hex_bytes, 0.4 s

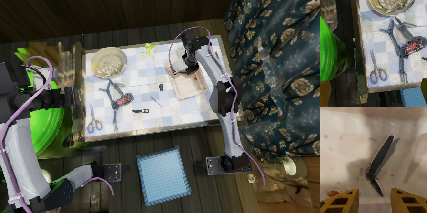R 136 826 482, -5 99 12, -40 -13 91, 29. L -362 562 227, -3 88 48, 100 2 4, 93. Camera 876, -1 95 31, 100 1 0

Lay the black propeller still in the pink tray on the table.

7D67F7875827804832AF4800800800800800800000
